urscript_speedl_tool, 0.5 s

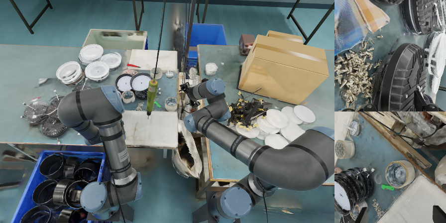R 120 840 671, -36 82 45, 51 57 -64, 87. L -361 1017 751, -32 56 76, -22 -83 52, 50. Camera 1072, 2 83 56, 100 -3 0

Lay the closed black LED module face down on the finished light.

speedl(in_tool([0.000, 0.000, 0.000, 0.00, 0.00, 0.00]), a=5) # right
rq_move(0) # right
speedl(in_tool([0.001, -0.003, 0.000, 0.00, 0.00, 0.00]), a=5) # left
rq_move(110) # left
